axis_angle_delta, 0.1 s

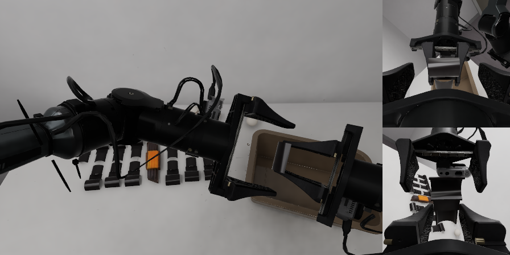R 208 -120 289, 55 80 -22, 71 -30 64, 38. L 193 -86 318, -16 -95 -25, -73 29 -62, 93. Camera 17 31 586, 66 1 -75, 0 -100 -2

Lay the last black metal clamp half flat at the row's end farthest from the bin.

right gripper: 2.5
left position: 0.1 -0.1 0.7; rotation: -0.56 -0.78 0.28 1.8; gripper: 9.4
